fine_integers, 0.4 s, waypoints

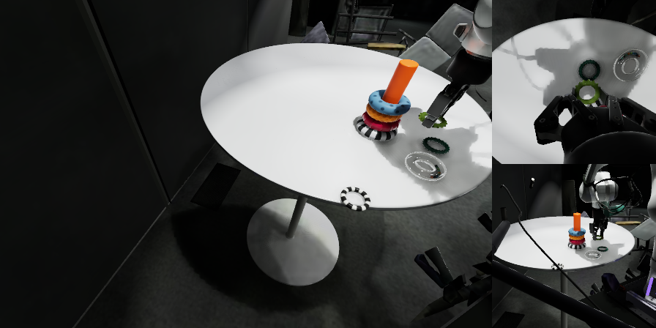R 517 -113 61, 3 0 -100, -24 97 -1, 61. Camera 265 536 423, 62 -29 -73, -42 -91 1
51745,-11326,6084,-3757,30930,-95,6073

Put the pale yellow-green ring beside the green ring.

54403,-15564,4295,-3809,31167,30,3996
